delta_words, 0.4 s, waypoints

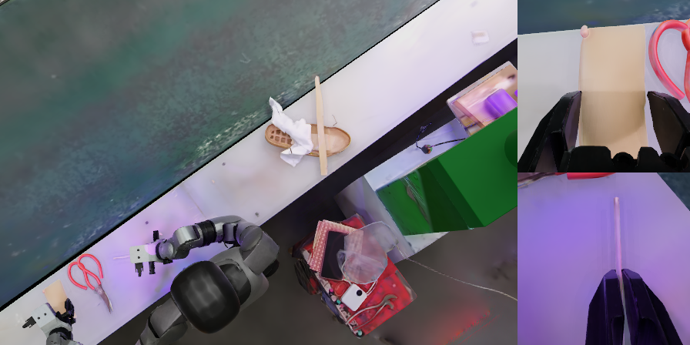R -348 1438 -18, -73 68 -11, -14 0 99, 4. L -563 1414 -160, -32 75 58, 88 0 48, 49. Camera 1468, 0 99 15, 100 0 0

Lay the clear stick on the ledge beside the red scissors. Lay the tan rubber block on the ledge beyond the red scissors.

R left 9 down 11 near 3 tipleft 2 close 4 L left 12 down 20 near 19 ccw 8 close 19
